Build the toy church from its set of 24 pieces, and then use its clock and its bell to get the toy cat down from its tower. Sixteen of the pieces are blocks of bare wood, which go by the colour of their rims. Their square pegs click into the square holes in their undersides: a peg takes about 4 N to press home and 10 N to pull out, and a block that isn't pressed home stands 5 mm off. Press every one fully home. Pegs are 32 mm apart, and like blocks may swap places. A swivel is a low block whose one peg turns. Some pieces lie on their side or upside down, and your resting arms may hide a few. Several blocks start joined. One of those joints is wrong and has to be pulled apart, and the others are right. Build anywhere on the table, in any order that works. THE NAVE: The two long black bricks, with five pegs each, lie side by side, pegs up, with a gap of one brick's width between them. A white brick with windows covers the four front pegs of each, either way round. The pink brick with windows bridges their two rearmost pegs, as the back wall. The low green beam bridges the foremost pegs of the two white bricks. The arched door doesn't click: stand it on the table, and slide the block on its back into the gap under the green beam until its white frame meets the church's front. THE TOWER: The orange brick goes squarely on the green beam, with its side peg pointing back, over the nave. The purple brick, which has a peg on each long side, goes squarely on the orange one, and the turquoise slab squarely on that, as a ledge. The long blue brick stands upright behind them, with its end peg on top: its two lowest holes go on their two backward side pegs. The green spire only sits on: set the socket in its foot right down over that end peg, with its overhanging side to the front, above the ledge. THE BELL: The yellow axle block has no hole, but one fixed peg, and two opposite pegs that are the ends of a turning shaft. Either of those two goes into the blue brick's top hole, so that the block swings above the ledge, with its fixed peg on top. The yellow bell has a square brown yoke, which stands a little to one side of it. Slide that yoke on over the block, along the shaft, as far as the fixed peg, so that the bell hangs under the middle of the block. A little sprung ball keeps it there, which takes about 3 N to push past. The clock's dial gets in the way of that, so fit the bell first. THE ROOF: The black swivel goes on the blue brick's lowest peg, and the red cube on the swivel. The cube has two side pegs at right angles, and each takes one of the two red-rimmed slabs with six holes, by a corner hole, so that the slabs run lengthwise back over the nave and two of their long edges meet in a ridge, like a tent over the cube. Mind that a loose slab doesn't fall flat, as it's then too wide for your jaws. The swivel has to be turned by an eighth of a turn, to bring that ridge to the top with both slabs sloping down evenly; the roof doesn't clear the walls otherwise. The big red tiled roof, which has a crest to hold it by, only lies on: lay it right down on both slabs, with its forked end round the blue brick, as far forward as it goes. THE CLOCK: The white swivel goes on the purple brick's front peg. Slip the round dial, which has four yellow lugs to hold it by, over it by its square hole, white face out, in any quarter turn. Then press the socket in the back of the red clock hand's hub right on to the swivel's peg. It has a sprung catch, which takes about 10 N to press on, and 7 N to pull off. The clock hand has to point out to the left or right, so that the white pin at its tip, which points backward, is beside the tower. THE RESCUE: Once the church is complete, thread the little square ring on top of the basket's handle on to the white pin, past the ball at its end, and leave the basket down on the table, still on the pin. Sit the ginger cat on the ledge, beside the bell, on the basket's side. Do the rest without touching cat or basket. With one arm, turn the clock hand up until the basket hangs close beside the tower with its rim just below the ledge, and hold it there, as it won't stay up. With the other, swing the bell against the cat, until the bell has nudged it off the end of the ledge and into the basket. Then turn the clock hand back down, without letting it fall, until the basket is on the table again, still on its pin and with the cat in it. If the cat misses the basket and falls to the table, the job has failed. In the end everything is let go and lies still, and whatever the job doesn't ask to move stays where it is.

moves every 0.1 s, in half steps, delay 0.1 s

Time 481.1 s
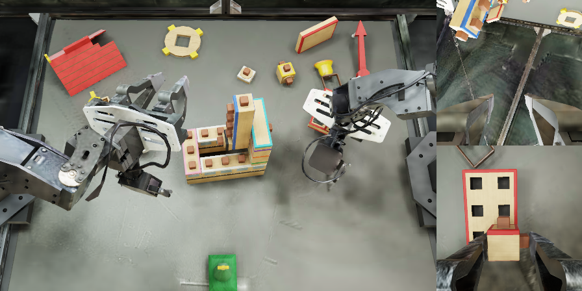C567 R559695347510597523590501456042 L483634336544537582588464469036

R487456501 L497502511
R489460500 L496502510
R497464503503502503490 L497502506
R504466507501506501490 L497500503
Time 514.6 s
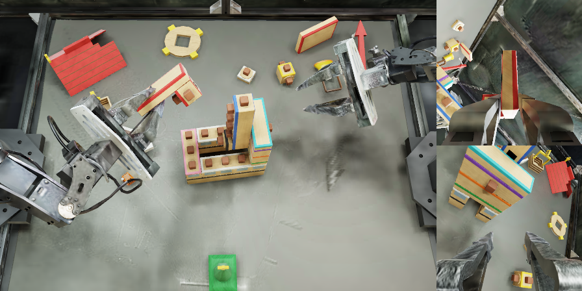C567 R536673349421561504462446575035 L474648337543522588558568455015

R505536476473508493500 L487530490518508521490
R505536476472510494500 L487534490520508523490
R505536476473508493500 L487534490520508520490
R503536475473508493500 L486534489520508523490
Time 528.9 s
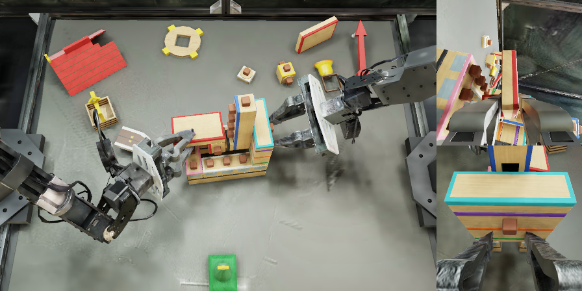C567 R522686336424564487484500599034 L487680334559515579504598479015

L500500506483502497490
L503498503482502496490
L500500503482502496490
R497496497 L500500503482502498490
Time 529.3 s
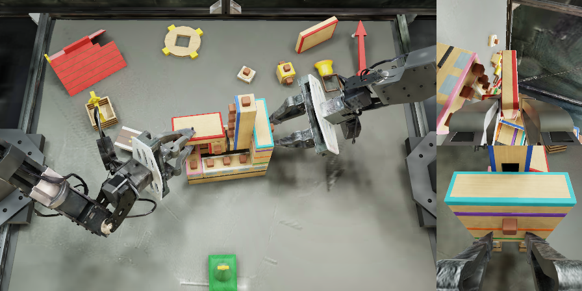C567 R522686336424564487484500599034 L487681335560522577505595469015

L499500504482502498490
L500500503483502497490
R497498497 L500500503482502496490
R497496497 L500500503482502496490
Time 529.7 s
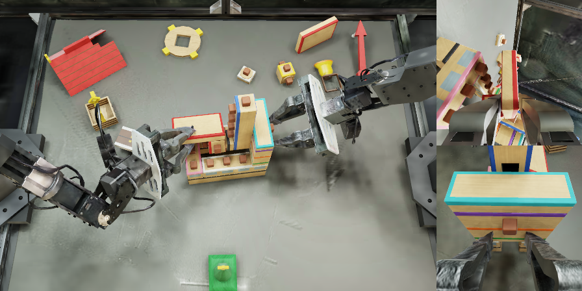C567 R522686336424564487484500599034 L487681336560529574506591459015

R496498499 L500500503482502496490
R497498500 L500500503482500496490
L500500503482500496490
L500500503483500497490
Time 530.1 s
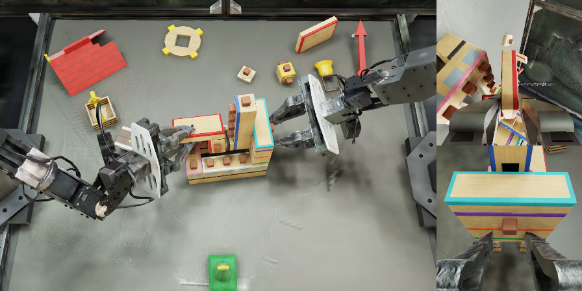C567 R522686336424564487484500599034 L487682336561536571508586450015

R497498497 L499500504482500498490
R497498500 L500500503480502497490
R496498499 L500502503482502496490
R496498499 L500500503483500497490
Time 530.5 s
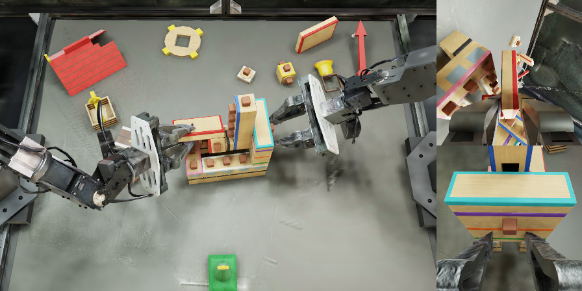C567 R522686336424564487484500599034 L487682336561543567509580441015

R497498497 L500500503483500497490
L500502503483500497490
L500500503483502497490
R497498497 L500502503482500496490
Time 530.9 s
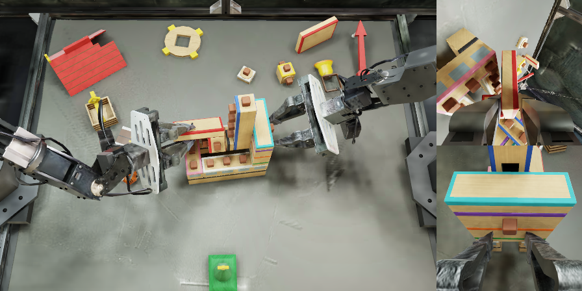C567 R522686336424564487484500599034 L487682337562548562509574433015

R496498499 L500502503482500496490
R497498500 L500502503480500497490
L499500501487500498490
L499500501493500499490
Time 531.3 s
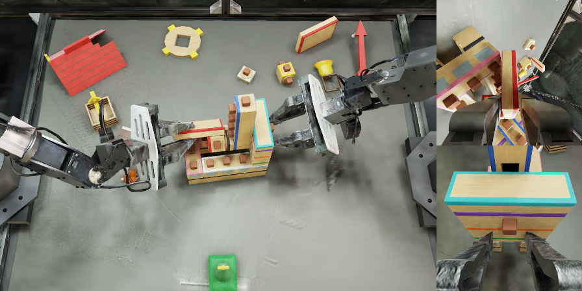C567 R522686336424564487484500599034 L487683337563553557510567426015

R497498497
hold
R496498499
R496498499
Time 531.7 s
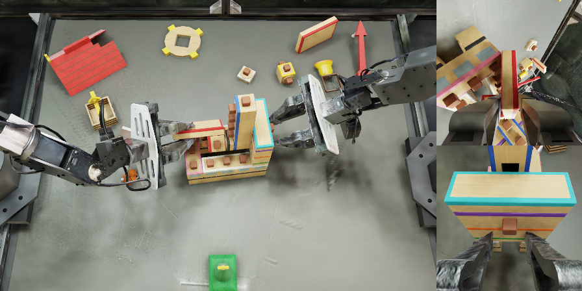C567 R522686336424564487484500599034 L487683337563554556511565425015

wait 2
R497498497
R497498500
R496498499
R497498497
hold
R508498500 L500498500499500499515
R520498503 L500498500499500499515
R527498505 L499498501499500499512
R534502509 L489496494
R539506512 L482492487
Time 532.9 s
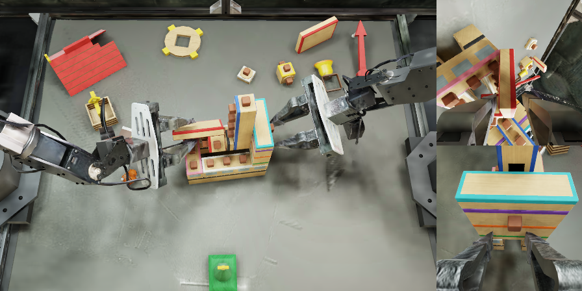C567 R524685335424563486482500598034 L487683337563554556510565425029

R537508512 L479494484
R535506513501504499520 L479492479
R538508516500506497520 L476492479
R541506519501508499511 L475490477
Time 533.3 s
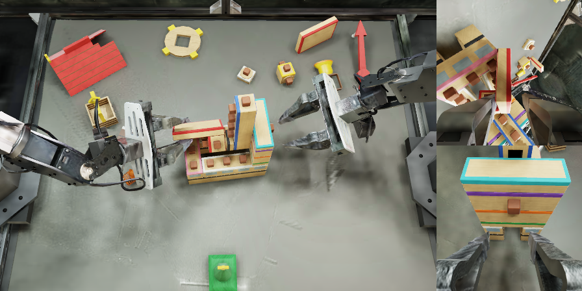C567 R529685336424563487483500598048 L485680336563554556512564424029

R537508515503506497500 L478494477
R528506517503510497500 L475494477
R518504519503514497500 L473490476
R515504521501516496500 L472488474
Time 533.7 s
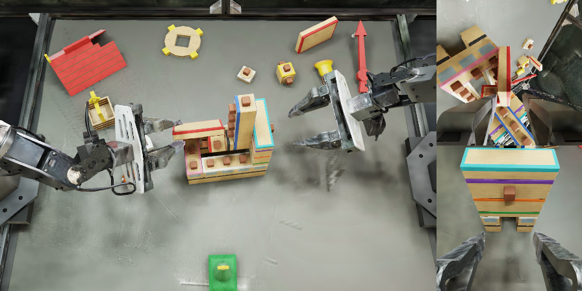C567 R533684338423563490486498599053 L481678334563553556513564424029

R514504520501516496500 L473490476
R513504519503514497500 L473490476
R510504516501514499500 L472492477501504504500
R510504516500514497500 L472490477
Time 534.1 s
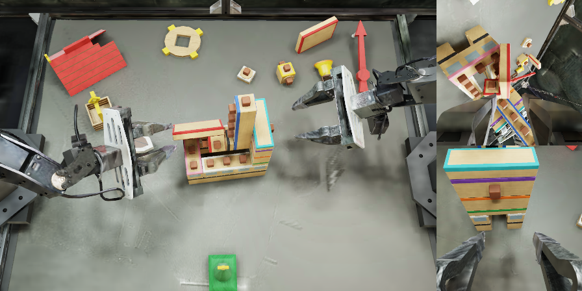C567 R534683342423563498495497600053 L478674330564553556513564424029

R511504517501514496500 L472490474
R510504513500510497500 L479494479
R508502517500514497500 L485492484510506504523
R508498526501522499500 L486484489517512506523
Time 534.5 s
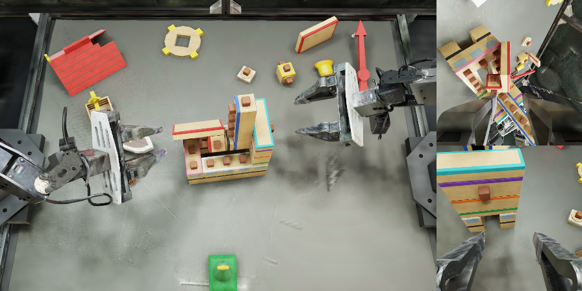C567 R535682344423563503501496600053 L474671327564553556512565425034

R508502523500518497500 L489488489514512506513
R504498521500518497500 L500488497520516506500
R504496527500522497500 L511490506528520509500
R503494523501518499500 L511492506524518507500
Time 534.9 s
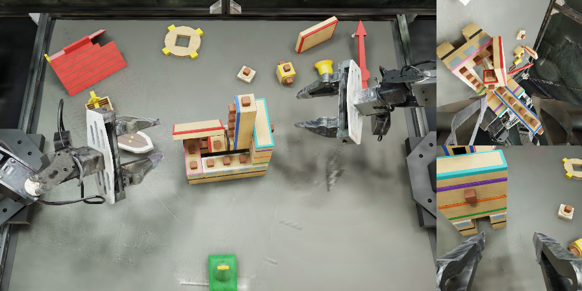C567 R535681347424564512512496599053 L474668327567549556505572431052

R500490525500520500500 L513492510527518507500
R498488533497524500500 L514490514534520509500
R500492525499518499500 L510496513524514507500
R498490524499518499500 L511494509527516507500
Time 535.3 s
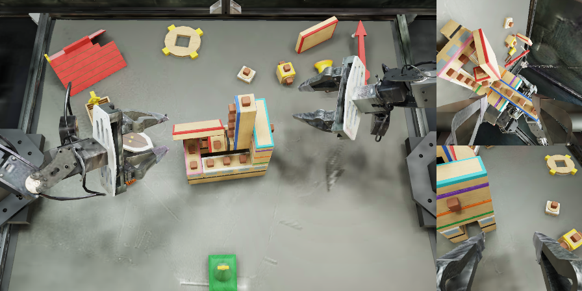C567 R535680351426564520524497597053 L477665328572542555496582443052

R500486528500520500500 L514492509532520510500
R501484530497526500500 L515488510538524510500
R502486528496526499500 L514490511539524512500
R504488524494526497500 L514490509539522512500
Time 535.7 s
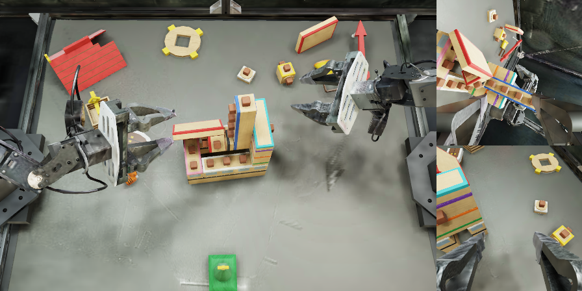C567 R535678355429564528536499593053 L480662330577535554487591460052

R507490521492526497500 L513492507541522513500
R508492520490528496500 L513492504541522513500
R508490520490528496500 L511494506542522512500
R508492517492526494500 L510494504542522512500
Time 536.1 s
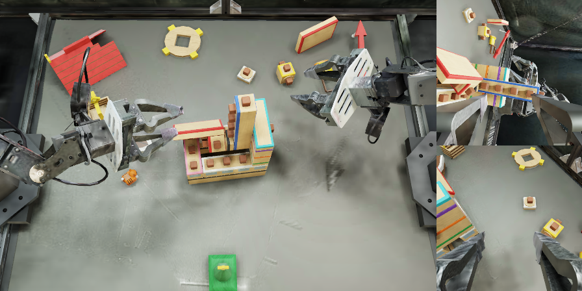C567 R536676358435567535550503587053 L483659331582527550478596485052

R508494517493524496500 L510496504541520513500
R507494516492524494500 L508498500541520513500
R507496516492526494500 L508498500541520513500
R508500517490526493500 L506500500542520515500
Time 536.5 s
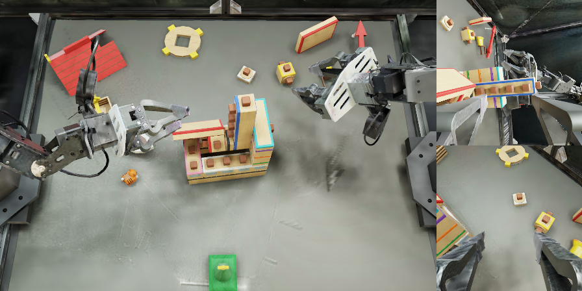C567 R537675360442571540562506578053 L485656332587520546472595511052

R508500517492526491500 L506500500544518513500
R507500518492526491500 L504500499542518512500
R508500517492526491500 L506502497541518513500
R507500518493526493500 L504506499542518515500
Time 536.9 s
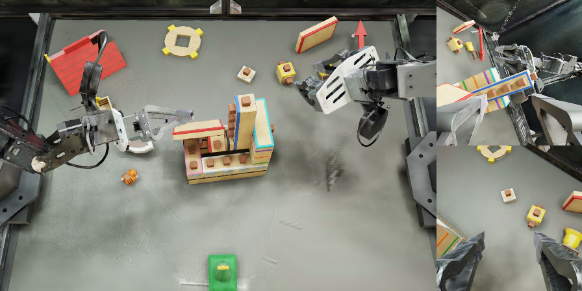C567 R539675362451575544573507568053 L486655332590515540468587538052

R504502518494526491500 L504506496542518515500
R505500517493526490500 L501508496542518515500
R505500514493524490500 L501508496541518513500
R505500514493526490500 L499512496541518513500
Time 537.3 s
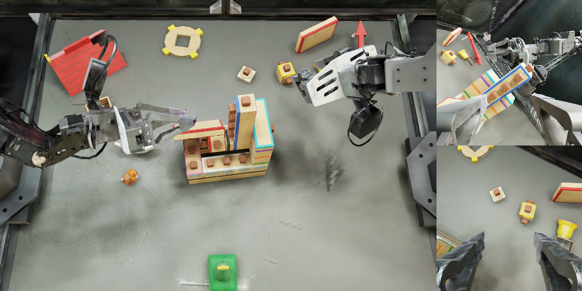C567 R539675365462579547583506556053 L487655331593513534468572561052

R507502513493526490500 L499512496541516513500
R507500510493524490500 L501514496542516515500
R508498509493524490500 L504516496542518515500
R508504509493526490500 L507522496541518516500
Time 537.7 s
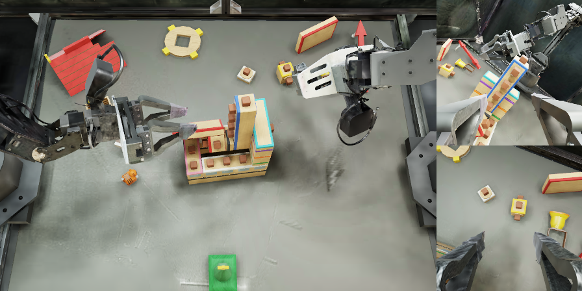C567 R540675366473583548590504543053 L488655330596512527471552580052

R507508507493526490500 L507526499539518517500
R504518513496518493500 L507526499532514516500
R500522517499510496500 L508526500525510514500
R498526521 L510524502521510513500
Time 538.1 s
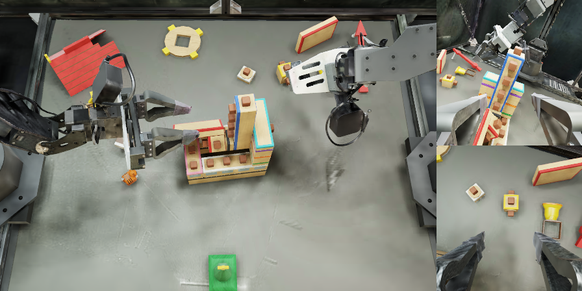C567 R541677367483586547595501533053 L489658330597515520476531592052

R498526524 L511518503518508510500
R501526527 L511516506520508509500
R503530525 L513516504520508509500
R505532526 L514518506518508510500
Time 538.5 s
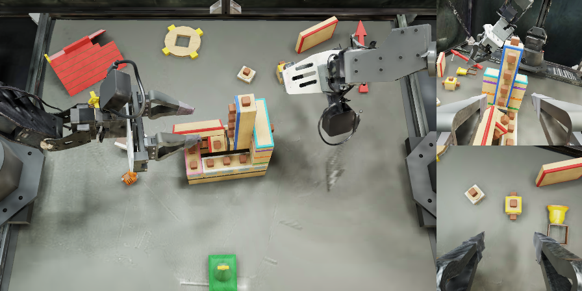C567 R539681369483586547595501532053 L490661331597518517480518596052

R508534526 L514516506518508510500
R510534524 L515516507515506510500
R508532523 L517512506513504507500
R510532521 L516512504511504506500
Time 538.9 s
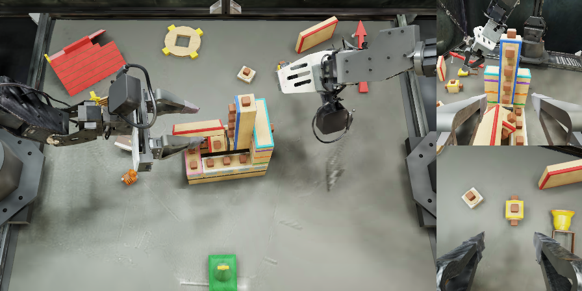C567 R538686372482586548595502532053 L492663332596522515484507598052

R511530520 L514512506510504504500
R511526520 L513512507507504504500
R511524517 L517508506
R511522517 L518508504
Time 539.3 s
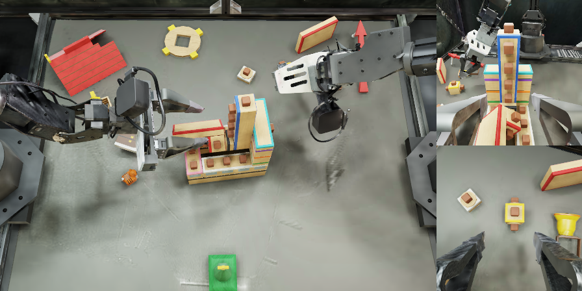C567 R537690374482586548595502532053 L493665332596525513486500599052

R511522514 L523506503
R511520514 L520504503500498500500
R513518516 L520502503
R513514516 L518500504
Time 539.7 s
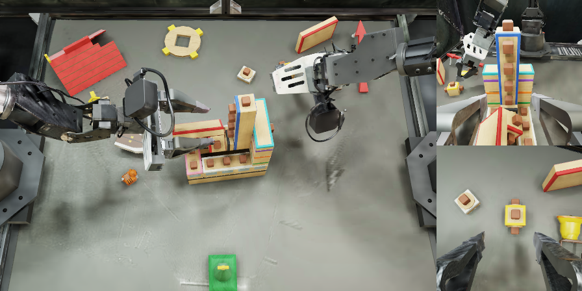C567 R536693376482586548595502532053 L496666333596525513487499599052

R513516513 L517504500
R513514513 L516502502
R513514513 L514502503
R514514514 L516502502
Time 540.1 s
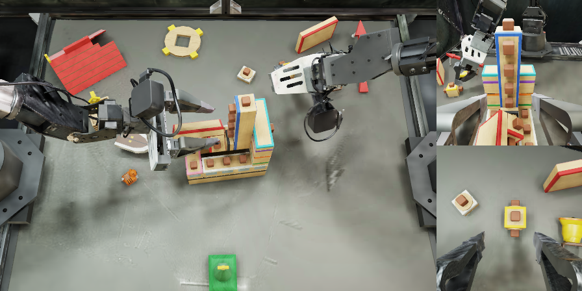C567 R536694377483586548595501532053 L498667333596526513487499599052

R513514513 L516500504
R513514513 L517500503
R511516511 L517502503
R513514513 L517502503
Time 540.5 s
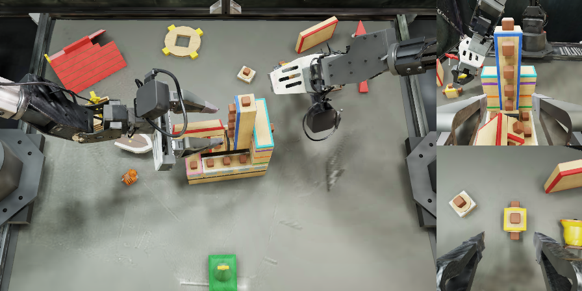C567 R536696378483586548595501532053 L500668333596526513487499599052

R514514514 L516498504
R513512513 L513500502
R513508510 L510498502
R514506509 L507500501
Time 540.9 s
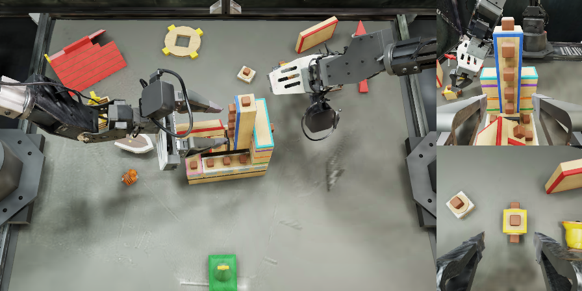C567 R536698378483586548595501532053 L501668334596526513487498599052

R514504509 L506496500
R514504509 L506498500
R513502510 L506498500
R511504506 L503498500
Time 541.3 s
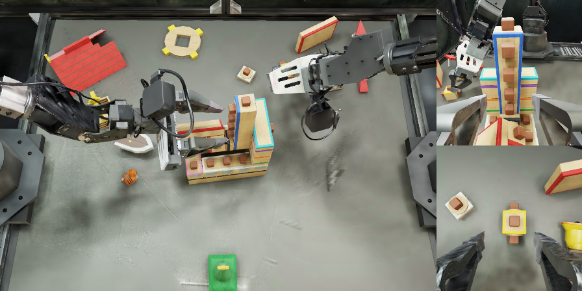C567 R536698379483586548595501532053 L502668334596526513487498599052

R508502503 L501498499
R506504500
hold
hold
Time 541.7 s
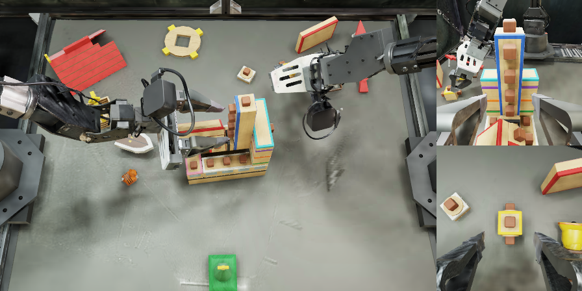C567 R537698379484586548595501531053 L502668334596525514486499599052

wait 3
R499508504 L510502502
R497514508 L516504502
R497516511 L518508504
R494514511 L518506504
R494512508 L517504503
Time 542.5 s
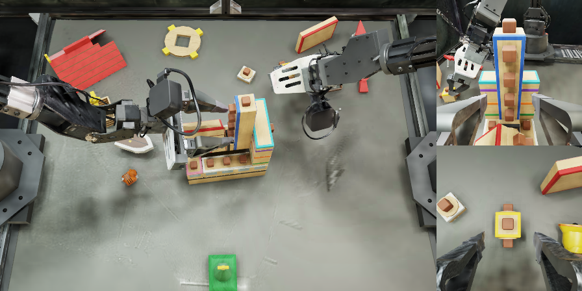C567 R537701381485586548595500531053 L505668334596525514486500599052

R491508508 L514504503
R494508508 L513504504
R494508508 L513502504
R491506508 L510504504
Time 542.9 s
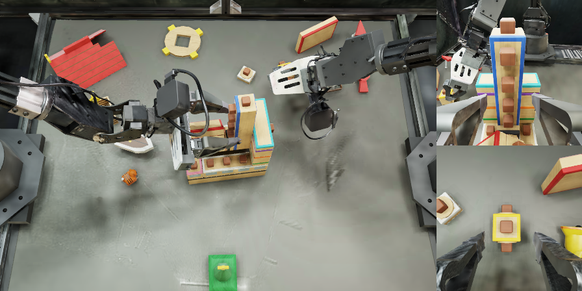C567 R537704382485587548595499531053 L507669334596525513486500599052

R490504507 L510504504
R491504508 L510504504
R490502510 L510504504
R489502508 L508506506
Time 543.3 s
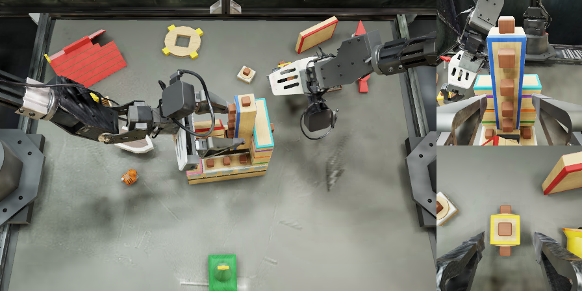C567 R537706382486587548595499531053 L509670334596525513486500599052

R487500510 L510502507
R489498508 L506502506
R489498508 L503500506
R486500508 L500502506
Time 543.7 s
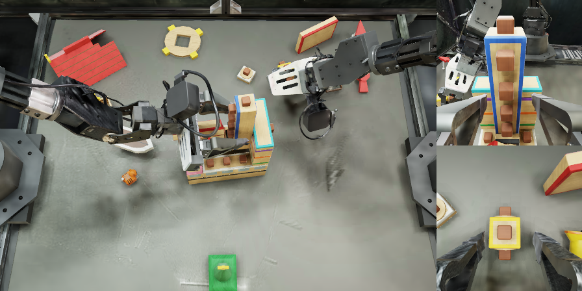C567 R537707383486587548595499531053 L511670334596525513486500599052

R487502510 L499502507
R487500510 L499502504
R489498508 L499500507
R489496506 L499502507
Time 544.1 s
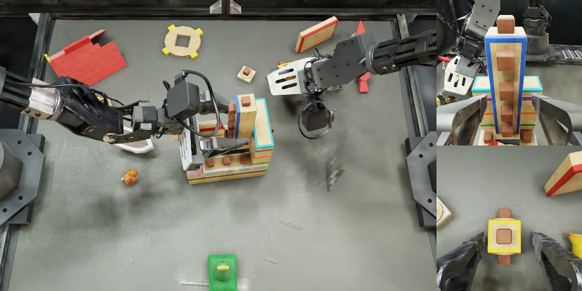C567 R537708384486587548595499531053 L511670335596525513486500599052

R490494504
R490492504
R490492504
R490492504
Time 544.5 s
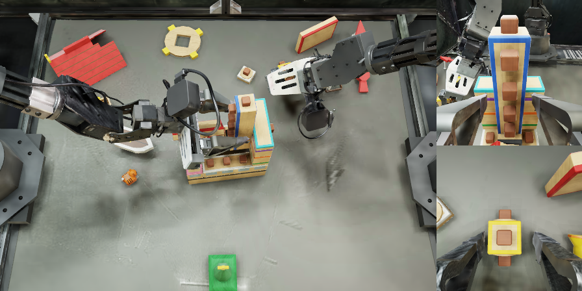C567 R537709384486587548595499531053 L511670335596525514486499599052

R493494504
R494496503
R496496501
hold
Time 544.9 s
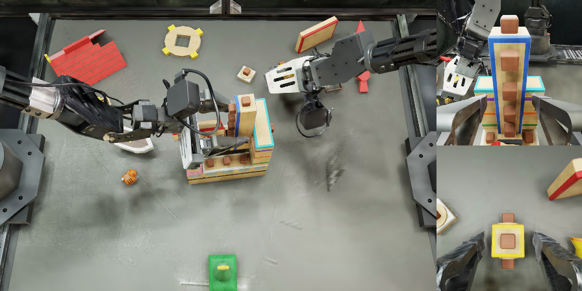C567 R536708385485586548595500531053 L511670335596525514486499599052

hold
hold
R500500500499500499460 L500500500500500500460
R500502500497500500460 L500502497501500501460
R500500500500500500460 L500498500500500500462
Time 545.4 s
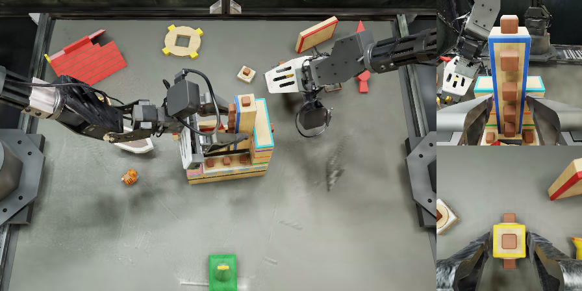C567 R535708385484587547595500530036 L511670335596525514486499599035

R503502500500500500470 L500500500501500501470
R500500500500500500470 L501498499500500500470
R501500499500500500470 L501498499500500500470
hold
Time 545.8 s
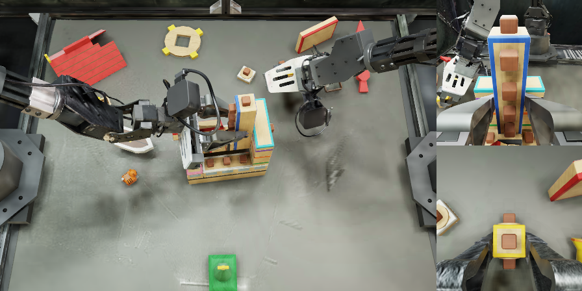C567 R535708385484587548595500530031 L511670335596525514486499599031

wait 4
R497490500
R491480503500500503490
R489472506
R487464507503500506490
R489460506503500506490
